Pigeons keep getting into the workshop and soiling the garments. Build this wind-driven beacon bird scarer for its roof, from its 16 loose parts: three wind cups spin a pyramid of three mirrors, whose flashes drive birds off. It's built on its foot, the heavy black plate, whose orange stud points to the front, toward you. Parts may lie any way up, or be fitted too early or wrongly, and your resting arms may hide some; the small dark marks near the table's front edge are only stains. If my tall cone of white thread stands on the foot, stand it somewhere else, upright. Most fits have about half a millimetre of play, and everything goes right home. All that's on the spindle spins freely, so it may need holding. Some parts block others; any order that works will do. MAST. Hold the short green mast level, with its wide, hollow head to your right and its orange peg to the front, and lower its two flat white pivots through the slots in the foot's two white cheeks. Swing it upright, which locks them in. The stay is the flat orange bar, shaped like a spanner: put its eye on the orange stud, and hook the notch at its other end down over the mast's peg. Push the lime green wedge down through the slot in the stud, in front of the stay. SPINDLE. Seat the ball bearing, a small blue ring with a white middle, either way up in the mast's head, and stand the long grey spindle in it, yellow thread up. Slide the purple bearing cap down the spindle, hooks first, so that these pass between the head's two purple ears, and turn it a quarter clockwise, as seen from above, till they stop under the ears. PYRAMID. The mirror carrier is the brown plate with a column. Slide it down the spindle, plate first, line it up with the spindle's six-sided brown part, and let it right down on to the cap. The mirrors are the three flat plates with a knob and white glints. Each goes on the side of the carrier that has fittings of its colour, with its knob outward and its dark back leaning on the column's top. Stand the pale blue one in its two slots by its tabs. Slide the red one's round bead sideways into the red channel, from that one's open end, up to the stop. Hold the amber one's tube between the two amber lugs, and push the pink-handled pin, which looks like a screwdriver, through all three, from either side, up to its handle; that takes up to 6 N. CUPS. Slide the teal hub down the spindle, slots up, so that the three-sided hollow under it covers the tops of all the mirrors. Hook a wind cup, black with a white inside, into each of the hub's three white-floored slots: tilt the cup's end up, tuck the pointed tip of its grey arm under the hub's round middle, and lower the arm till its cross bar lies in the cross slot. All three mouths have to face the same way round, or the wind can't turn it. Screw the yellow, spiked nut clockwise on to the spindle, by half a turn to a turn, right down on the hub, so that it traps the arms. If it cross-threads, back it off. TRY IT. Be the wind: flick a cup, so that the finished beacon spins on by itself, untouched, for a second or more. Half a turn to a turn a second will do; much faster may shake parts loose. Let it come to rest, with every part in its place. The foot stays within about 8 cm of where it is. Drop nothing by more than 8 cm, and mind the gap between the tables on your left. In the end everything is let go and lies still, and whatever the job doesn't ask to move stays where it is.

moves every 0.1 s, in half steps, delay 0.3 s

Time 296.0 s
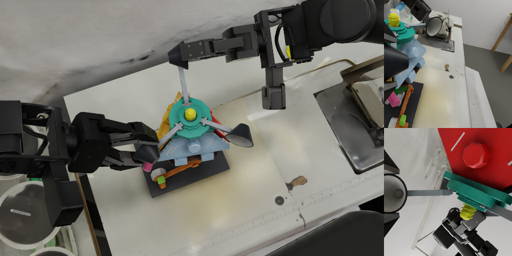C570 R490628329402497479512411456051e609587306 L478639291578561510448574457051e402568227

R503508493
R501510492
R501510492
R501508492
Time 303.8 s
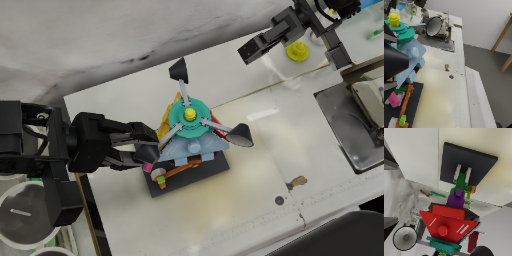C570 R527657347427552456474419447063e595581313 L478639291578561510448574457051e402568227

R578550557544468463500
R578550557544466463500
R577550555543464462500
R577552553543466462500
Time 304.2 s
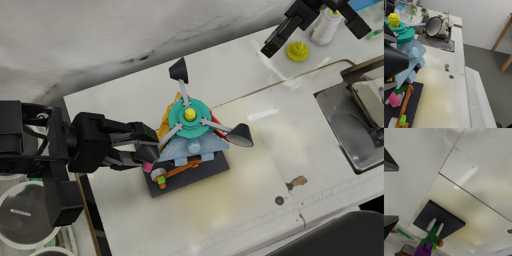C570 R543668360456583465472450418057e590577314 L478639291578561510448574457051e402568227

R577552553544466464500
R566544544535470469495
R553536534529476473495
R536524522519482482500
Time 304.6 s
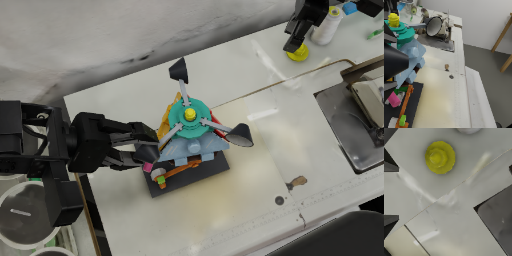C570 R559679372487598488486486402056e588575315 L478639291578561510448574457051e402568227

R523516512512488488500
R512508507507496494500
R503504499
hold
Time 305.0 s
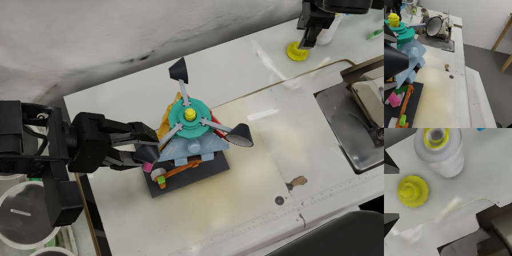C570 R566683377500600501496501400053e588574315 L478639291578561510448574457051e402568227

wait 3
R502520496500496500500
R502540496500492500500 L500500500500502500490
R504552495498492499500
R503552497498492499500 L499500502
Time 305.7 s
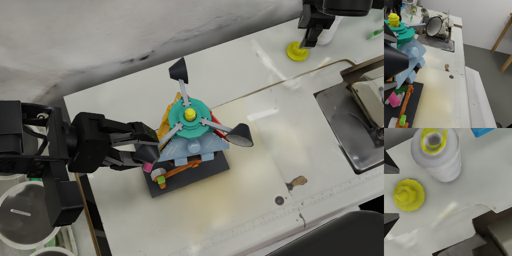C570 R566686377500600501498501400053e587577315 L478639290578561510448574457051e402568227

R503538497 L499500502500502500490
R503526497
R500514500500498500500
R498510499
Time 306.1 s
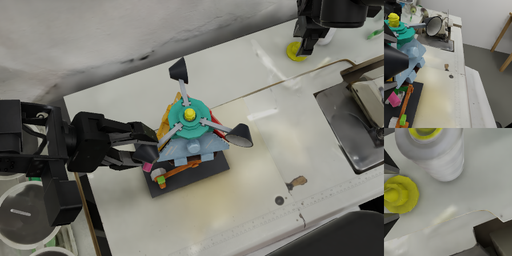C570 R567694376500600500503500400053e585581315 L478639291578561509448574457051e402568227

R500506500502498501460
R500502500502498501460
R501502498500500500460
R501500498500500500471
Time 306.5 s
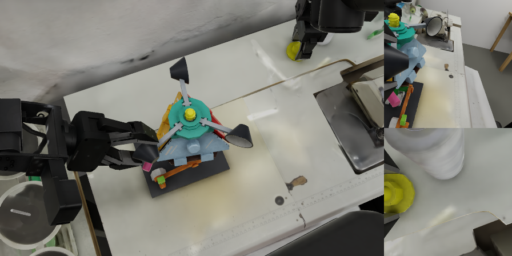C570 R566696376500600501503501400041e584583315 L478639291578561509447574457051e402568227

R500500500500500500471
R500500500500500500471
hold
hold
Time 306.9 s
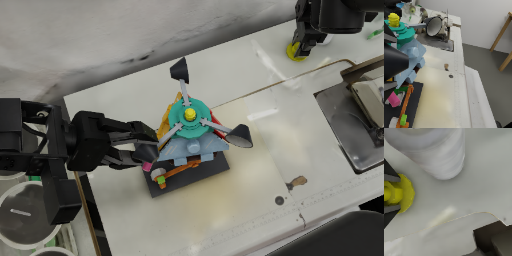C570 R566695376500600501504501400030e585581315 L478639291578561509447574458051e402568228

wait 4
R500480500
R500460500
R493438497
R488428493500498500490
R464426472502492501490
R445428450502488501490
R432428436499484502490
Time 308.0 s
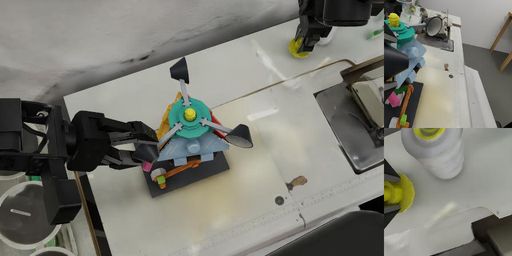C570 R566686375500600500504500400030e587574315 L478639291578561509447574458051e402568228

R433428438501484503490
R431428438502486501490
R432430436502486501490
R429428437502484501490
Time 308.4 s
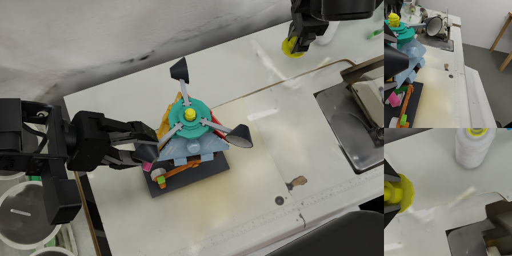C570 R554672363499600500513501401030e589560312 L478639291578561509447574458051e402568228

R429428437501484503490
R428428439503484503490
R431428438504484502490
R431428438502484501490
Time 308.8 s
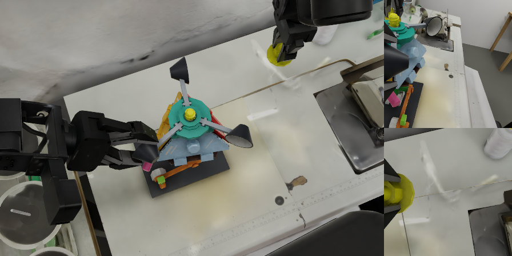C570 R541659349499600500522500402030e586548308 L478639291578561509447574458051e402568228

R429428437502484501490
R431430438504484502490
R431430438504484502490
R431430438502484501490
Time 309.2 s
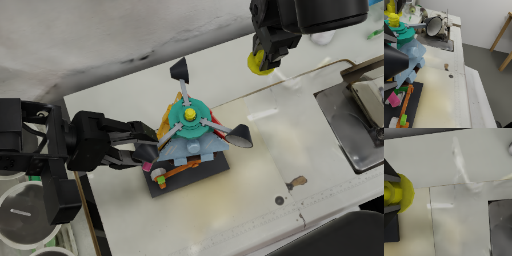C570 R528645336499600500531501405030e582538304 L478639291578561509447574458051e402568228

R432428436502484501490
R432430436504484502490
R432430436504484502490
R432430436502484501490
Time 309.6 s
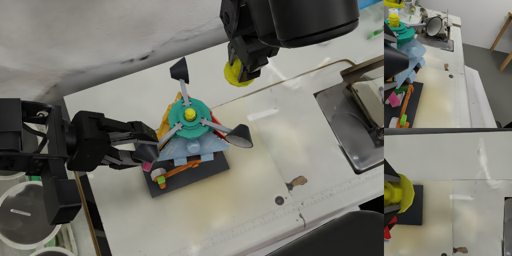C570 R514632323498600501541501409030e575529297 L478639291578561509447574458051e402568228

R431430438504486502490
R443460449504486502490
R455490459504484502490e472502499
R475530476502488501490e481524524
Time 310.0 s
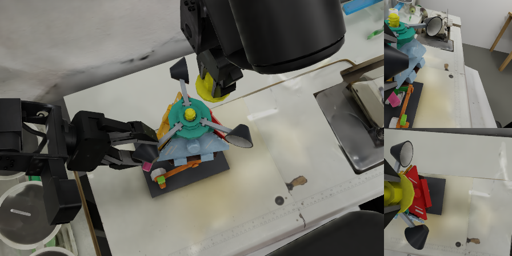C570 R500618308497600502551503414030e567522291 L478639291578561509447574458051e402568228

R490560489499490502490
R501556492498492499490
R502538494
R501518498
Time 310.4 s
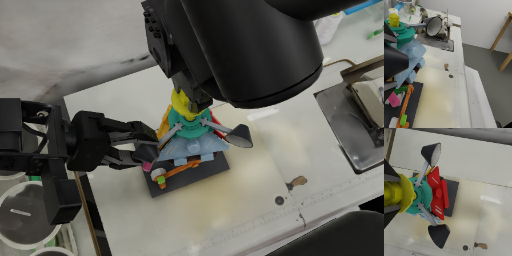C570 R495624304496600503557505418030e563523291 L478639291578561509447574458051e402568228

R501508498e500510511
Re501508507
hold
hold
